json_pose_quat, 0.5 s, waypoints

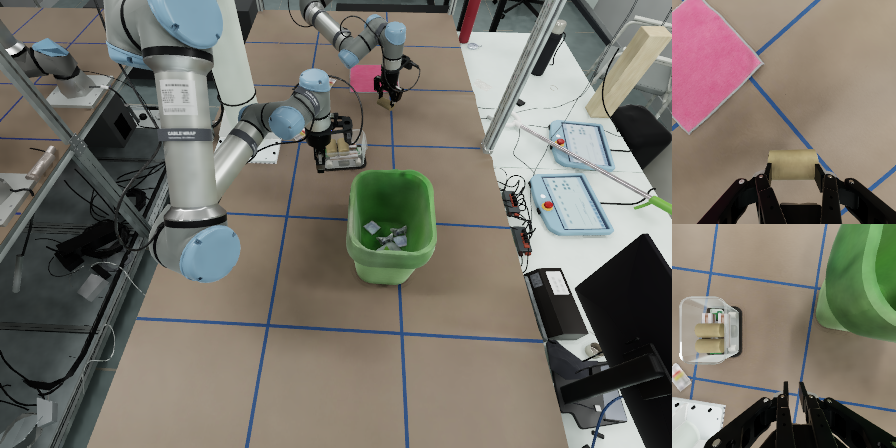R 327 -343 205, 0 0 -100, 14 -99 0, 20. L 569 178 79, 0 3 -100, 76 -65 -2, 61. Camera 425 -1125 1021, -4 57 -82, 100 5 -1
{"right": {"position": [0.327, -0.343, 0.205], "rotation": [0.000, 0.998, 0.069, -0.001], "gripper": 0.020}, "left": {"position": [0.569, 0.178, 0.079], "rotation": [0.014, -0.909, -0.416, -0.006], "gripper": 0.061}}

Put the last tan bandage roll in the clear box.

{"right": {"position": [0.327, -0.344, 0.205], "rotation": [0.001, 0.998, 0.069, -0.001]}, "left": {"position": [0.489, -0.016, 0.129], "rotation": [0.007, -0.984, -0.179, -0.003], "gripper": 0.050}}
